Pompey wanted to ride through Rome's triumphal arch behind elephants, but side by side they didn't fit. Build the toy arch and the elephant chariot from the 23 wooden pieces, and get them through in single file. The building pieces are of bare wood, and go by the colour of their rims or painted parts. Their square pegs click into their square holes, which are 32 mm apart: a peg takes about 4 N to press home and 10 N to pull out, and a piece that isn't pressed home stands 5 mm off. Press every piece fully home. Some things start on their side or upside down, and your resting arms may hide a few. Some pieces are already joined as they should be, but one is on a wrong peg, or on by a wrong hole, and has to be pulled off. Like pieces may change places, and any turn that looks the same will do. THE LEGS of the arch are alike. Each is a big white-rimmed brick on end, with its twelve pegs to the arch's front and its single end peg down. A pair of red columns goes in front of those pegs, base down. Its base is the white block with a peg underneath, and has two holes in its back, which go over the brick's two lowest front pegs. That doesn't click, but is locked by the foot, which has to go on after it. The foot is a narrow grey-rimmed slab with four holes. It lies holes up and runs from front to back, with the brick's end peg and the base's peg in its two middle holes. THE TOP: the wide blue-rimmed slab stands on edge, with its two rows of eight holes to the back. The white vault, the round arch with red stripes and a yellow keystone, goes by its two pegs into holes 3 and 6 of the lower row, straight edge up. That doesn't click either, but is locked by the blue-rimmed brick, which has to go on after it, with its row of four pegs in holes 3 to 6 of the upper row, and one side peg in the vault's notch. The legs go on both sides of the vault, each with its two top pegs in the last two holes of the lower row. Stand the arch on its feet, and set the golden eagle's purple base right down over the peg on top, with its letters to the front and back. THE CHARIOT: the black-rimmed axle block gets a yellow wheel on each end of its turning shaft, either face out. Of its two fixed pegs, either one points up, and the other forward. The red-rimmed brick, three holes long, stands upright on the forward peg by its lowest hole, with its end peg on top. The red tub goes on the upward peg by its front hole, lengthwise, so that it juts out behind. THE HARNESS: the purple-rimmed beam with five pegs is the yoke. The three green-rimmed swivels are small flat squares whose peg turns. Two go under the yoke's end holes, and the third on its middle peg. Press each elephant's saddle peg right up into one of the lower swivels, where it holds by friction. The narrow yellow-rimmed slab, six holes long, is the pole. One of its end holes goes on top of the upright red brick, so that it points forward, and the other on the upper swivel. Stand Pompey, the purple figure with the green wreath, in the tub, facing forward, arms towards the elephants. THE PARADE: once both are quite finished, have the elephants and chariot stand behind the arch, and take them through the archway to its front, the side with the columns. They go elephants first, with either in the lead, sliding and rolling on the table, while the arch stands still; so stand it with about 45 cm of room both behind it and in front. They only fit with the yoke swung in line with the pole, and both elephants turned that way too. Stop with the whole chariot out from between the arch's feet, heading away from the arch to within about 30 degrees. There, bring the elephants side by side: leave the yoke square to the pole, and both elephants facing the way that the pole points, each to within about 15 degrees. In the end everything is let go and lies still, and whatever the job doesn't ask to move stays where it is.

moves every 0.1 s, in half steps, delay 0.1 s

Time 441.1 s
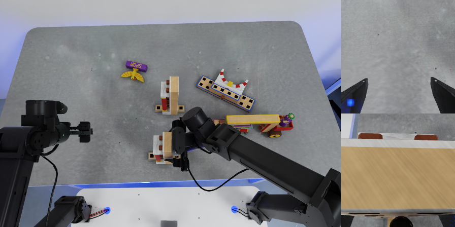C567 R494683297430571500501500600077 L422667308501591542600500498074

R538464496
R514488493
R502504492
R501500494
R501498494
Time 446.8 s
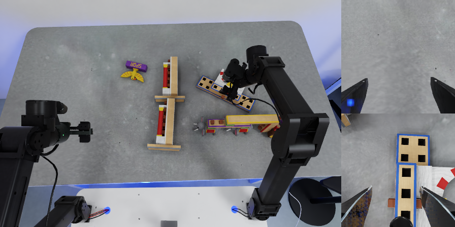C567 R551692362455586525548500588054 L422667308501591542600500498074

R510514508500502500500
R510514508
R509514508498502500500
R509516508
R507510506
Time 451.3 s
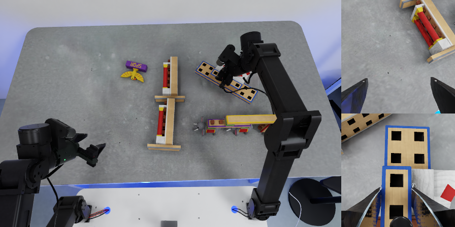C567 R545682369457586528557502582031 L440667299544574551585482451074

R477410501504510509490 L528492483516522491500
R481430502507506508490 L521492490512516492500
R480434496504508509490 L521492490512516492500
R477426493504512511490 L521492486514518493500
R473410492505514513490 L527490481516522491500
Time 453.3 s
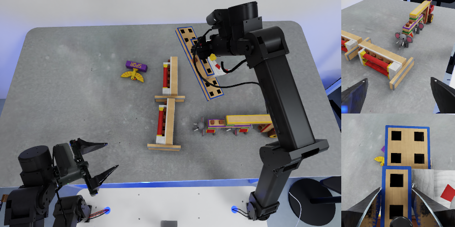C567 R517633363442564550581536546031 L455662286580539546549500413074

R457438493503516535490
R445428490501518543490
R439424487500516547490
R445430488498514547490
R447436489498514547490
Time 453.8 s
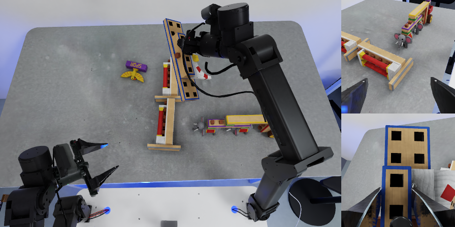C567 R505624359434551555573559534031 L456662286581538545549500413074

R448440487498512547490
R448442485498510549490
R450450483496506548490
R450458483495506550490
R451472481495504550490
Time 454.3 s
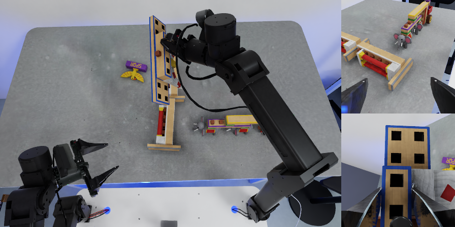C567 R493620355425535556554582521031 L456662286581538545549499413074

R453482480495504550490
R462500476497502544490
R471512475498500540490
R478508479501500535490
R486508479504500531490
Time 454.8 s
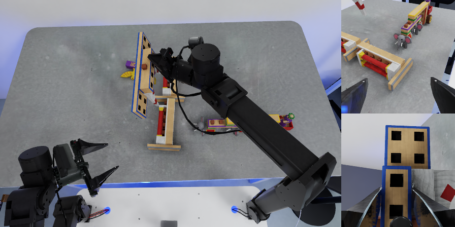C567 R483631348419521554529595508031 L456662286581538545549499413074

R494512472504500529490
R496518469504500528490
R498500479508500522490
R503498476508500522490
R509502469507498524490
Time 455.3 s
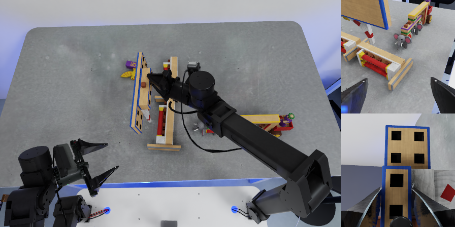C567 R481644342416513552517599501031 L456662286581538545549499413074

R510514463505498524490
R506502473506498520490
R507490479508500518490
R510486484511500517490
R513490486509500514490
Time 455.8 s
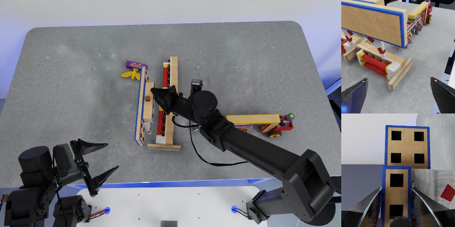C567 R483654335415508551508600498031 L456662286581538545549499413074

R510488490510500512490
R508482491510500512490
R508480493510500512490
R505480495510500510490
R505480495510500510490
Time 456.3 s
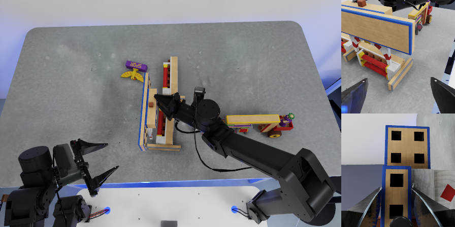C567 R485658332414505552504600497031 L456662286581538545549499413074

R505480495510500510490
R505480495508498510490
R503476497509498508490
R502472500510500508490
R502470500510500508490
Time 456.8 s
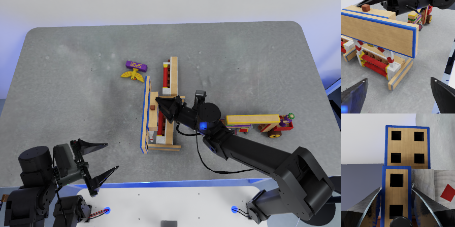C567 R486661331414504551503600496031 L456662286581538545549499413074

R502470500511500506490
R502470502509500506490
R502470500509500506490
R502472500509500506490
R500478502507500506490
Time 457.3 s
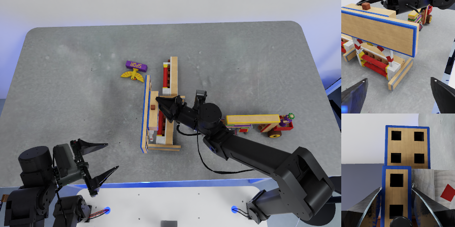C567 R486659331414502551501600498031 L456662286581538545549499413074

R500488502
R500496502
hold
hold
R513500515500506500490 L497496512493498503508
R529498529500510500490 L497492522489494504508
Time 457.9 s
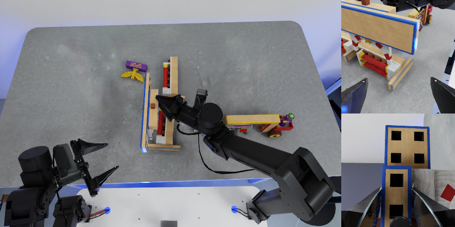C567 R486657331414499551499600500031 L456662286581538545549499413076

R548498545500516500490 L494488538484488509505
R557496551498518500490 L492484549483486511500
R561496552498520500490 L490484555481484510500
R540498533498514500490 L492490539488488508500
R542500532498514500490 L495490542488486508500
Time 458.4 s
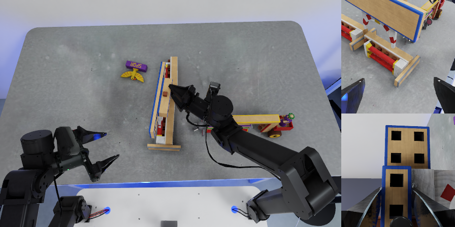C567 R498656342421499562500600501031 L455660294575549544555489418082

R552498536498516500490 L497490553486484509500
R566496547500520500490 L496488565483482511500
R548498535500514500490 L496492548490486508500
R549500531498514500490 L499494551490484508500
R556500533498516500490 L504494560490482510500
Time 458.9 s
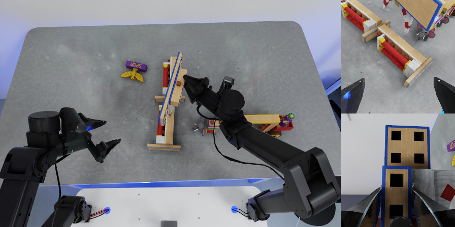C567 R509656350429499571500600501031 L455659305568559544564482425082

R568498537498520500490 L505494575487480512500
R549498527500516500490 L502496556492484509500
R550498525500514500490 L506498557494482509500
R562496527498516500490 L512502566492480509500
R575496532498520500490 L515504581492476510500
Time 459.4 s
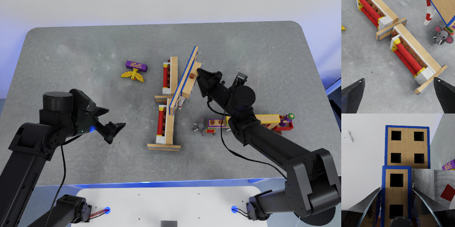C567 R522655357438500579500600501031 L457660317558569544573480435082

R553498521500516502490 L510502559494482509500
R552500517500514502490 L514504558496482509500
R563498520500516500490 L523508566496480509500
R577498523498520500490 L526514577496476511500
R556500516498516500490 L516508559498480508500
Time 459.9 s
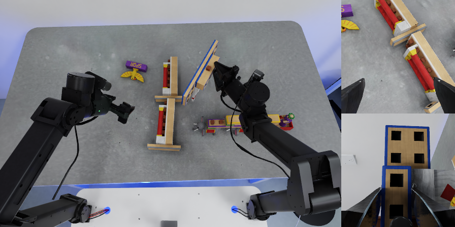C567 R537654363449499586500600501031 L462663331546576545583481448082

R554498514498514500490 L521510556500480508500
R565498514498516500490 L530514562500480508500
R578496517500520500490 L538522570500478510500
R557498512500516502490 L524514552501482506500
R556498508500514502490 L526516551503482507500
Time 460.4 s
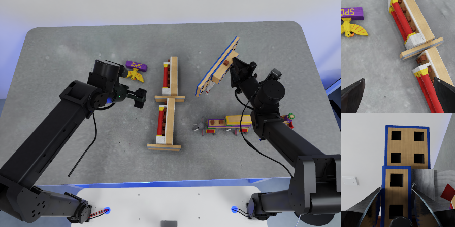C567 R552654366461500592500600501031 L469668343534581548590485460082

R566496506500516500490 L537520555505480507500
R580494507500520500490 L544530563504476509500
R556494506500516500490 L531522546503482507500
R555496501498514500490 L530520543507480506500
R566498500498516500490 L539526545507480506500
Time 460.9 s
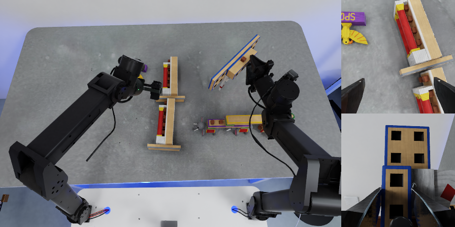C567 R567652368472499596500600501031 L477674353524582552595490471082

R582496499500520502490 L548536553509478508500
R557498500500516502490 L535528538505482505500
R556496496500516500490 L533526536509482506500
R565494493500516500490 L543530538511480506500
R577494492500520500490 L545542540511478506500
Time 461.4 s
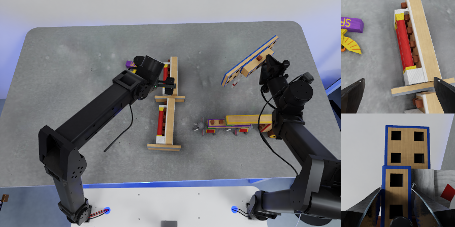C567 R582652367484499599500600501031 L487681360514581557598495483082

R559496494500514502490 L537536528507484506500
R525500497498508502490 L525526528507486504500
R506500499 L518522528510488502500
L515526526507490504500
L513524523507492504500
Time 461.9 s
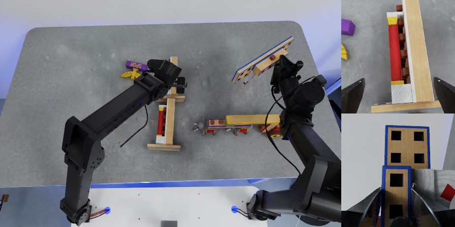C567 R591651366492499600500600501031 L494689365507579561600498492082

L514518519505492503500
L511514517505492503500
L507514514505494503500
L505516513505494503500
L507514516505494503500
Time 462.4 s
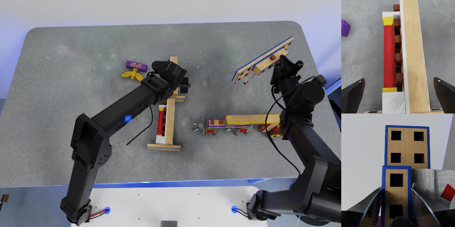C567 R591651366493500600500600500031 L497693367504578562600499495082

L507514516505494503500
L504510511505496503500
L500506508503496503500
L500504508
L498504508
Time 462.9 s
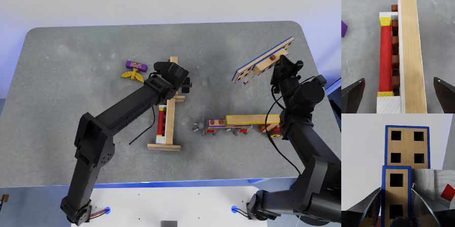C567 R591651366493500600500600500031 L499694369504578563600498496082

L496506507
L497506505
L499504504
hold
hold
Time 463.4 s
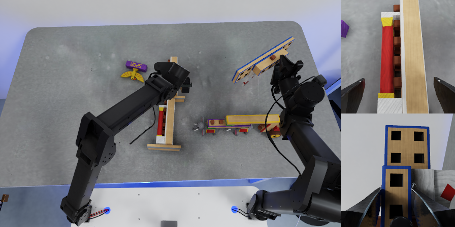C567 R591651366493500600500600500031 L498695369502577563600500497082

hold
hold
L501504504
L502506509
L503516517
L503522523
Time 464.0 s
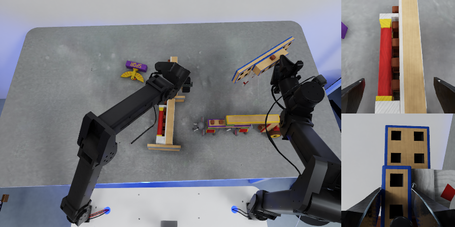C567 R591651366493500600500600500031 L499696370502577564600500498082

L503516517
L501516515
L503514515
L503518515
L500514508
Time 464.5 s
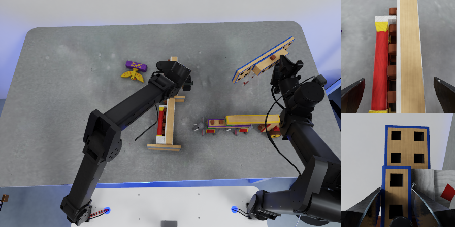C567 R591651366493500600500600500031 L500700374501577564600500498082

L500510508
L502508509
L502512509
L500514510
L502512509
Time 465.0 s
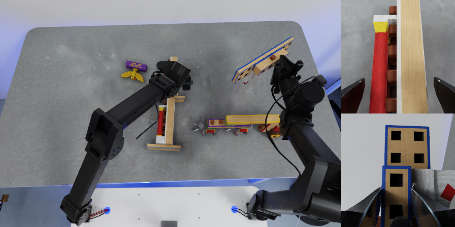C567 R591651366493500600500600500031 L500702376501577564600500498082

L501508504
hold
hold
hold
hold
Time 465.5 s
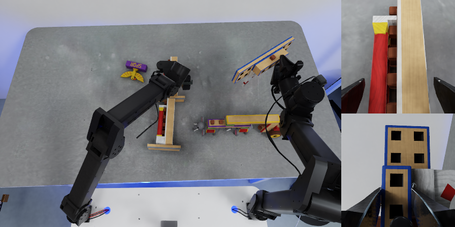C567 R591651366493500600500600500031 L500703377501577564600500498082

hold
hold
hold
L500500500498500500460
L500500500498500500460
